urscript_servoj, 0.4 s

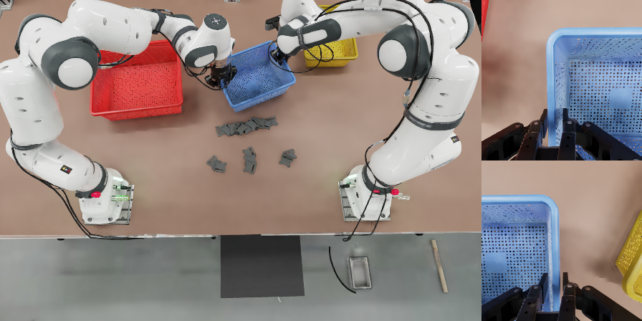R joints 19 25 12 -114 -8 139 13, 525 -215 104, 0 0 -100, 41 -91 0, 22. L joints -29 30 -23 -109 17 136 -85, 408 49 99, -1 0 -100, 41 -91 -1, 21. Camera -249 -21 1128, 30 0 -95, -1 -100 0
servoj([0.3244, 0.4339, 0.2114, -1.9873, -0.1482, 2.4215, 0.2210]) # right
rq_move(190) # right
servoj([-0.5074, 0.5166, -0.3976, -1.9029, 0.2884, 2.3722, -1.4802]) # left
rq_move(192) # left

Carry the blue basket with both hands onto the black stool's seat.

servoj([0.3218, 0.4241, 0.2130, -1.9973, -0.1452, 2.4217, 0.2190]) # right
servoj([-0.5025, 0.4991, -0.3999, -1.9230, 0.2822, 2.3759, -1.4813]) # left
rq_move(190) # left
